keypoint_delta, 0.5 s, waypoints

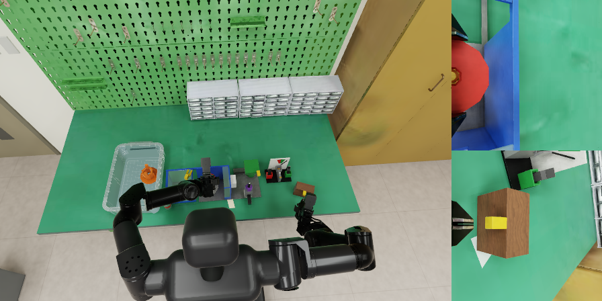R 408 1351 511, 23 61 76, 96 0 -28, 0. L -107 1285 615, -4 82 57, 100 0 8, 78. Camera 1425, -1 85 53, 100 1 0

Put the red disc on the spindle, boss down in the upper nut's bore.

R500500500500500500500500500 L500513500516501501480500498
